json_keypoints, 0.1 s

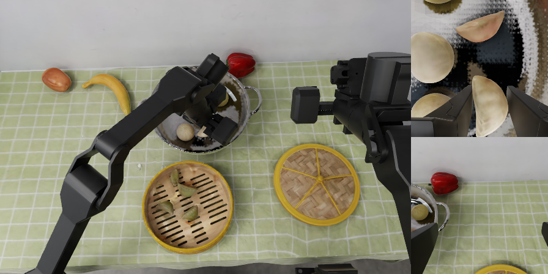R 354 -296 289, 76 0 -65, 0 -100 0, 86. L 402 -58 63, 11 -23 -97, -66 -75 10, 27. Camera 26 -47 806, 42 0 -91, -2 -100 -1
{"right": {"points": [262.1, -295.4, 366.3, 353.5, -242.6, 288.3, 353.6, -348.6, 288.7]}, "left": {"points": [388.9, -30.1, 179.1, 386.8, -75.1, 65.4, 417.3, -40.2, 60.6]}}

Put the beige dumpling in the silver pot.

{"right": {"points": [262.2, -295.5, 366.3, 353.5, -242.6, 288.3, 353.7, -348.6, 288.8]}, "left": {"points": [392.8, -34.1, 151.7, 391.6, -76.8, 37.5, 420.2, -44.8, 33.4]}}
